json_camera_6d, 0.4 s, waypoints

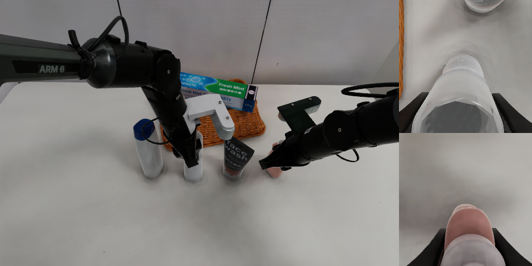R 186 56 568, -18 28 94, 92 -30 26, 26. L -20 35 531, 21 59 78, 29 73 -62, 42. Camera 531, 1 -65 -76
{"right": {"position": [0.186, 0.056, 0.568], "rotation": [-0.355, -0.912, 0.204, 0.917, -0.298, 0.264], "gripper": 0.026}, "left": {"position": [-0.020, 0.035, 0.531], "rotation": [0.933, -0.360, 0.015, 0.290, 0.727, -0.623], "gripper": 0.042}}

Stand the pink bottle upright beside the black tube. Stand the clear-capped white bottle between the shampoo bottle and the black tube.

{"right": {"position": [0.185, 0.067, 0.574], "rotation": [-0.357, -0.907, 0.221, 0.918, -0.297, 0.262], "gripper": 0.053}, "left": {"position": [-0.018, 0.035, 0.539], "rotation": [0.925, -0.379, 0.001, 0.299, 0.728, -0.617], "gripper": 0.070}}
